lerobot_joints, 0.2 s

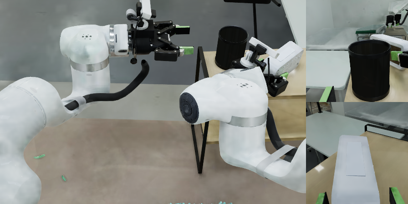R joints 24 -5 8 -114 -80 107 109, 618 -294 385, 68 -69 -24, -71 -70 1, 72. L joints -21 28 -1 -72 -94 117 105, 683 -77 427, 10 -100 -2, -100 -10 1, 87. Camera -196 -6 1075, 70 3 -71, 4 -100 0
{"right_j1.pos": 23.8, "right_j2.pos": -4.6, "right_j3.pos": 7.7, "right_j4.pos": -114.3, "right_j5.pos": -79.9, "right_j6.pos": 107.3, "right_j7.pos": 108.9, "right_grip.pos": 83, "left_j1.pos": -20.9, "left_j2.pos": 27.8, "left_j3.pos": -1.0, "left_j4.pos": -72.4, "left_j5.pos": -94.4, "left_j6.pos": 116.7, "left_j7.pos": 104.6, "left_grip.pos": 100}

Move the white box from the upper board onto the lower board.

{"right_j1.pos": 23.3, "right_j2.pos": -4.0, "right_j3.pos": 7.2, "right_j4.pos": -113.8, "right_j5.pos": -80.6, "right_j6.pos": 108.4, "right_j7.pos": 109.1, "right_grip.pos": 83, "left_j1.pos": -20.9, "left_j2.pos": 27.8, "left_j3.pos": -1.0, "left_j4.pos": -72.4, "left_j5.pos": -94.4, "left_j6.pos": 116.7, "left_j7.pos": 104.6, "left_grip.pos": 100}
